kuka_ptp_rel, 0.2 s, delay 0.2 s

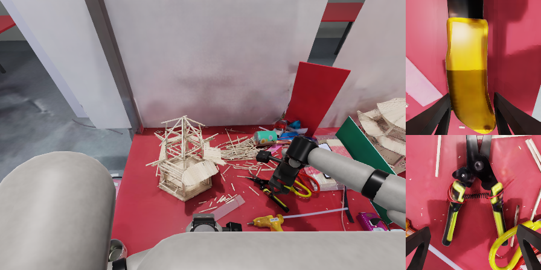R joints -17 43 -42 -103 -10 66 -46, 445 -220 71, 2 4 -100, 81 -58 -1, 90. L joints 5 40 -66 -122 -71 66 -69, 261 59 33, 0 0 -100, -100 0 0, 44. Torso joints 701. Base. Camera 63 62 720, 70 0 -72, 0 -100 0

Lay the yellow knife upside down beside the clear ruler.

R: PTP_REL {A1 -0.13, A2 -0.84, A3 -0.26, A4 1.19, A5 -0.39, A6 0.00, A7 -0.09}
R: GRIP(89.9)
L: PTP_REL {A1 0.44, A2 -0.33, A3 0.51, A4 0.69, A5 0.29, A6 -0.57, A7 0.45}
L: GRIP(0.0)
